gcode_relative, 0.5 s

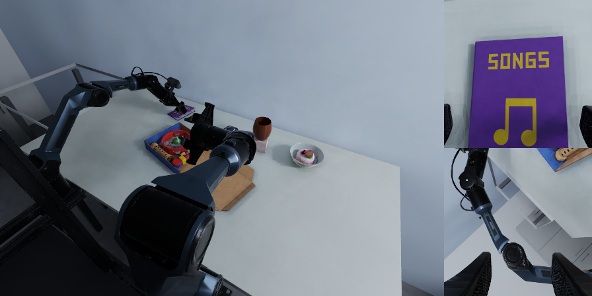R 269 -81 269, 27 90 -34, -70 -6 -71, 45. L 616 281 43, 55 -11 -83, -19 -98 1, 99. Camera -109 -429 657, 63 39 -67, 52 -85 0

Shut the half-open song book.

T1 G91 G1 X0.0 Y0.0 Z0.0 A0.0 B0.0 C0.0 S46.2
T2 G91 G1 X12.1 Y15.8 Z-6.3 A0.3 B0.4 C-0.1 S99.7
